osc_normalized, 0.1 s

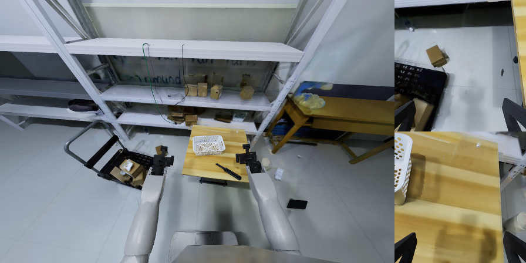R 607 -293 172, 80 -10 -59, 1 -99 17, 89. L 590 293 158, 78 9 -62, -1 -99 -15, 90. Base. Camera 157 60 891, 69 -1 -72, 0 -100 1

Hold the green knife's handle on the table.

[0.000, 0.000, 0.000, 0.000, 0.000, 0.000, -0.99, 0.000, 0.000, 0.000, 0.000, 0.000, 0.000, -0.99, 0.030, -0.004, 0.004]
